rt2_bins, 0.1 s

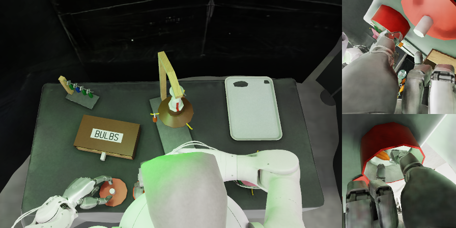R 226 116 42, -17 6 -98, -32 -95 0, 23, tips -46 -79 197, -44 -108 196, -26 -78 97, -6 -80 91, 13 -86 81. L 218 265 62, 2 -70 -71, 100 3 1, 40, tips -48 73 196, -47 121 197, -25 79 97, -4 81 92, 15 86 82. Camera 48 38 1169, 40 -2 -92, -3 -100 0

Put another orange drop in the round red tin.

0 128 128 134 128 128 128 185 128 128 128 128 128 128 128 128 128 128 128 128 128 128 128 128 128 128 128 128 128 145 128 128 128 128 128 128 128 128 128 128 128 128 128 128 128
